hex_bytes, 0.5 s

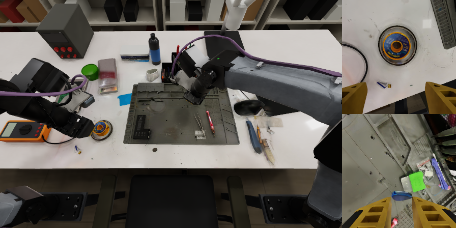R 84 468 327, -8 93 37, 55 -27 79, 20. L -304 425 181, 6 99 15, 91 1 -42, 63. Camera 542, -1 89 46, 100 1 0

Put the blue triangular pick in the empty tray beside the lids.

9667768A87F490DCA6D5180080080080080080053B
